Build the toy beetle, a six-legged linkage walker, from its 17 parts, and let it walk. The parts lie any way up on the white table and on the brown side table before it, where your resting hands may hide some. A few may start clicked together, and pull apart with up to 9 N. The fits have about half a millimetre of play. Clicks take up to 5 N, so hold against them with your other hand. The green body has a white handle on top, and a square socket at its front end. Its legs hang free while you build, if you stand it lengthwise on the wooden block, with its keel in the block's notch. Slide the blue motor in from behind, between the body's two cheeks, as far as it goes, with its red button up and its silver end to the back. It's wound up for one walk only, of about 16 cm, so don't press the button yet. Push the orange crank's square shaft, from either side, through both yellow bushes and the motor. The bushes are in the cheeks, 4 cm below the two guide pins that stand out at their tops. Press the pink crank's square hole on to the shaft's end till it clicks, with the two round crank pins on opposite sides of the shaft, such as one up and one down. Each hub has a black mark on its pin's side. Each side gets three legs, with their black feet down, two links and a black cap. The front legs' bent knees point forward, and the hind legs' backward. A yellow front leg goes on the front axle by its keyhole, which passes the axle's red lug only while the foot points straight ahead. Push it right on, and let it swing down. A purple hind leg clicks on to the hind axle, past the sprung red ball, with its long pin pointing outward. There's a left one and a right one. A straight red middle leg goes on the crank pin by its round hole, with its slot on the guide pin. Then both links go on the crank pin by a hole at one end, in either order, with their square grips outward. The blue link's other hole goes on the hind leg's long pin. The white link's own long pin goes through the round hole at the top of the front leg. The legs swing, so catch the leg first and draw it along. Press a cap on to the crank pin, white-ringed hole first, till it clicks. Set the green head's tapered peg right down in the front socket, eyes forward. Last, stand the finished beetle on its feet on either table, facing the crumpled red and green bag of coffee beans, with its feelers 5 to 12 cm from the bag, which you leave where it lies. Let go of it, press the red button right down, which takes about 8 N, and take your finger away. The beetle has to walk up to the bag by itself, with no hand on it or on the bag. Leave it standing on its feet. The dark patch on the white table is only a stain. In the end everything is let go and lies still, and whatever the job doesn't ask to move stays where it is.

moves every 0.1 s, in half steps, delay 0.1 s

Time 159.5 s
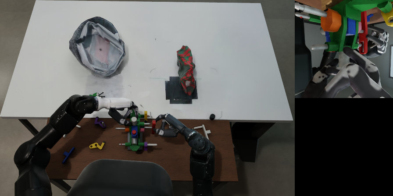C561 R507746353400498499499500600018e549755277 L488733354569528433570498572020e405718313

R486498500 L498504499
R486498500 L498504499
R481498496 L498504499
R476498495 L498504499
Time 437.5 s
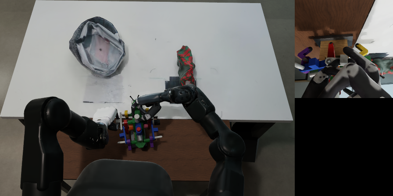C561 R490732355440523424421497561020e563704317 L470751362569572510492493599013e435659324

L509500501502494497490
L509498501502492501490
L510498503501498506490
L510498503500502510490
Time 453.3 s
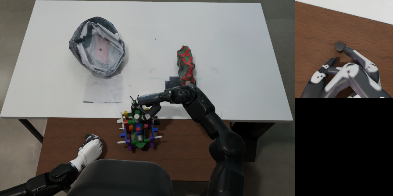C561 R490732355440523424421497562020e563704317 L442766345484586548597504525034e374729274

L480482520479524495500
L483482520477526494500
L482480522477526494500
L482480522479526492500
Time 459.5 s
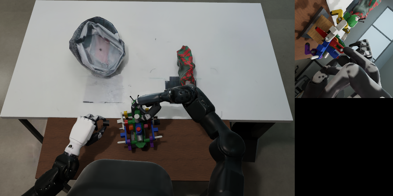C561 R490732355440523424421497561020e563704317 L460735352593526528502424565020e389747268

L507562497490492486490
L507552497494494488490
L504536498497494490490
L501524498498496496490e535522476
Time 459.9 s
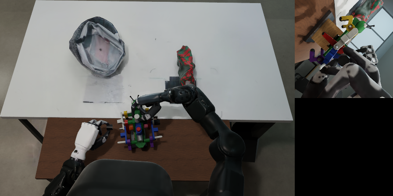C561 R490732355440523424421497561020e563704317 L462745352593519530492427568020e398755261

L504520498498498496490e535522478
L507518500497498493490
L507520500
L504516501500498497490
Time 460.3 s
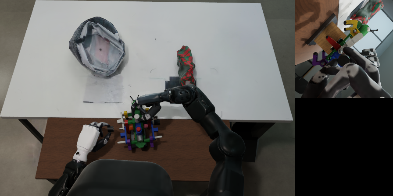C561 R490732355440523424421497561020e563704317 L462749352593517531490428569020e403758258

L506514499e528514485
L506516499500498497490e530516485
L506514499
L503510500
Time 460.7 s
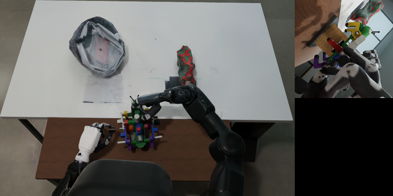C561 R490732355440523424421497561020e563704317 L463752352593515532488429569020e407760256

hold
hold
hold
hold
hold
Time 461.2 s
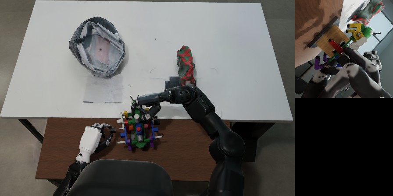C561 R490732355440523424421497561020e563704317 L464752352593515532488429569020e408760256

L503496502
L509494504498500499490
L512494504
L514498505
L510498503e520506500
L506498502e517506497
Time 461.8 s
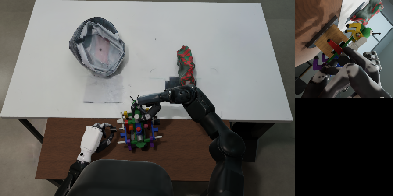C561 R490732355440523424421497561020e563704317 L465752353593515533487429569020e409761256

hold
hold
hold
hold
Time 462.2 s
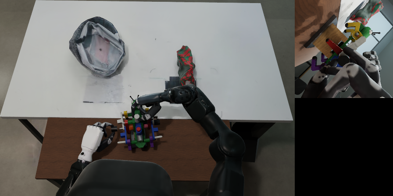C561 R490732355440523424421497561020e563704317 L465751353593515533487429569020e411761256

hold
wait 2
L503500500
L506500499
L509500501
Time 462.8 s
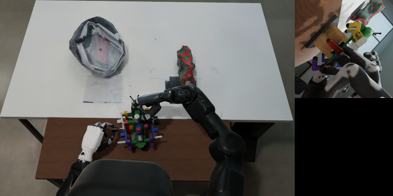C561 R490732355440523424421497561020e563704317 L466752353593515533487429570020e411761256

L510500500
L509500501e523508495
L509504501e525508493
L507502500
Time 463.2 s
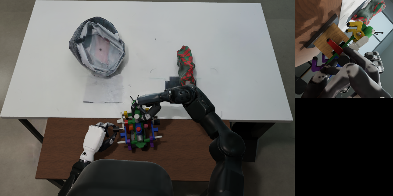C561 R490732355440523424421497561020e563704317 L468752353593515532488429569020e414762256

L507506500
L504504501
hold
hold
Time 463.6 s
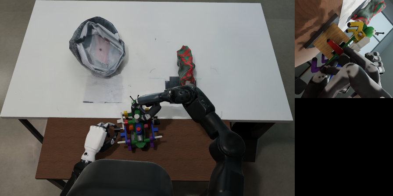C561 R490732355440523424421497561020e563704317 L468752353593515533487429570020e416763255

hold
L507500500503500500490
L513498502
L513498502
L514500500
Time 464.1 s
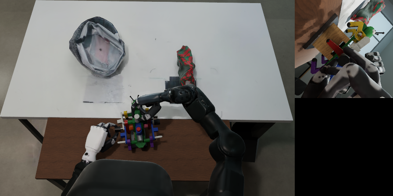C561 R490732355440523424421497561020e563704317 L469752353593514533487429569020e417763255

L516500502
L516502502e526506499
L514502500e521504498
L510502500
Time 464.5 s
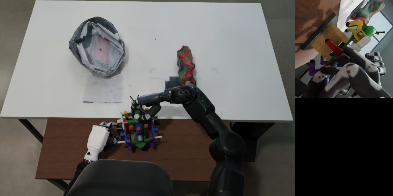C561 R490732355440523424421497562020e563704317 L471752354593514534487428568020e419763256

L506502499
L504502498
L504502498
L506502499
L504500498
L504502498
L507502497
L510500500
L510500500
L508500499
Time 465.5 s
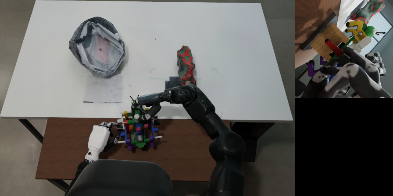C561 R490732355440523424421497562020e563704317 L471752354593514534486429569020e420764256

L510500497
L510500497
L510500497
L510500497
L510500497
L510500497
L506500499
L500500500500500500490
L500500500500500500514
L503500500500500500513
L503500500500500500509
hold
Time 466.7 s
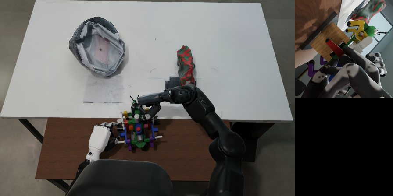C561 R490732355440523424421497562020e563704317 L472752354593514534486429569023e421764255

L492500501
L490500503
L493498503
L496498502
L496498502
L496498502
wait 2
L476496493
L453492483
L438492480
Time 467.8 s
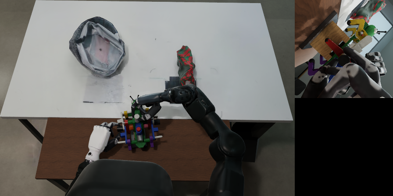C561 R490732355440523424421497562020e563704317 L471752353593513534485429569024e419764255

L437496477
L433488487497500508500
L431480497495500511500
L433474504496500512500
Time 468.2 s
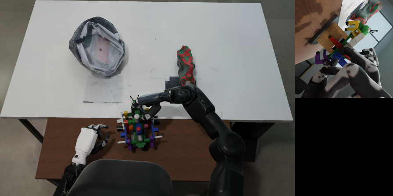C561 R490732355440523424421497562020e563704317 L459749350593516533487429570024e410762251

L458482504499500509500
L466486503499500509500
L468486504498500506500
L470484503498500506500
